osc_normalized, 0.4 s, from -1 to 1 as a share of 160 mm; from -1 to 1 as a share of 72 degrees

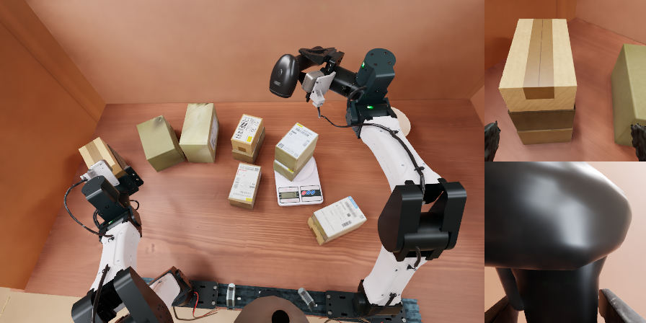R 532 -65 392, 54 84 7, 20 -21 96, 55. L 296 483 182, 73 56 -39, 61 -79 2, 91. Camera -3 3 822, 49 12 -86, 7 -99 -9

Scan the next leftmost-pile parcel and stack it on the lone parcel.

[0.000, 0.000, 0.000, 0.000, 0.000, 0.000, 0.67, -0.004, 0.078, 0.013, 0.001, -0.004, 0.027, -1.00]
